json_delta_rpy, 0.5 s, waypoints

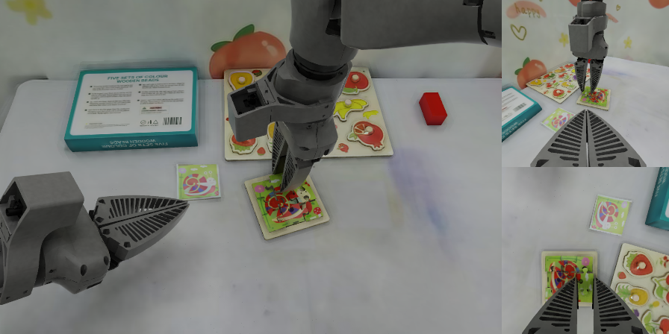R 592 -36 28, 0 6 -100, 96 27 1, 26. L 503 115 99, 47 -74 -48, -84 -54 0, 0. Camera 256 45 584, 54 -5 -84, -4 -100 3

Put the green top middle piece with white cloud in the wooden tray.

{"right": {"position": {"x": -0.1, "y": 0.4, "z": -0.2}, "grip": 0.29}, "left": {"position": {"x": 0.1, "y": -0.1, "z": 0.1}, "rotation": {"roll": 0.1, "pitch": 0.0, "yaw": 0.0}}}
